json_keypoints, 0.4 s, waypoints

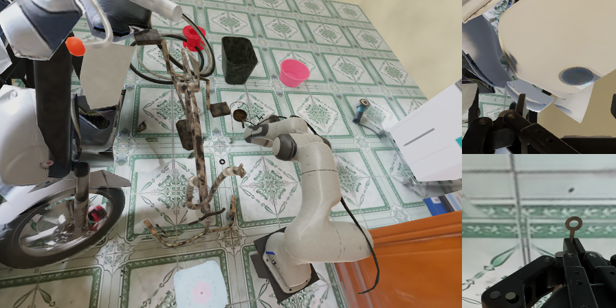R 701 -662 85, 36 -10 -93, 25 97 -1, 4. L 357 734 829, 46 -1 -89, 3 100 0, 87. Camera 81 -3 1218, 39 -34 -86, -37 -91 19
{"right": {"points": [657.0, -649.7, 196.6, 697.5, -673.5, 85.5, 703.7, -649.9, 85.4]}, "left": {"points": [302.0, 735.3, 935.8, 358.9, 787.1, 829.3, 355.3, 680.0, 829.1]}}

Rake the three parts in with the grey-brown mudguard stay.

{"right": {"points": [663.4, -652.2, 179.7, 704.0, -677.3, 69.2, 710.9, -658.3, 69.2]}}
